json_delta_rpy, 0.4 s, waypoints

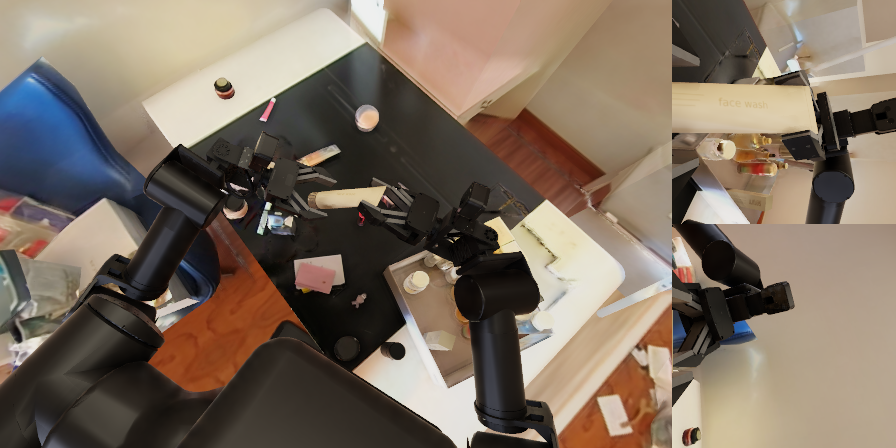R 414 109 335, -9 99 12, 97 11 -20, 51. L 387 188 281, 30 -89 -35, -95 -30 -5, 68. Camera 164 31 862, 30 18 -94, 52 -85 0

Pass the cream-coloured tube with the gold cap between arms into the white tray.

{"right": {"position": {"x": -3.2, "y": -35.5, "z": -1.6}, "rotation": {"roll": -1.6, "pitch": -0.1, "yaw": -0.8}, "grip": 0.10}, "left": {"position": {"x": -5.3, "y": 28.1, "z": 14.8}, "rotation": {"roll": 0.8, "pitch": 0.1, "yaw": 0.8}}}
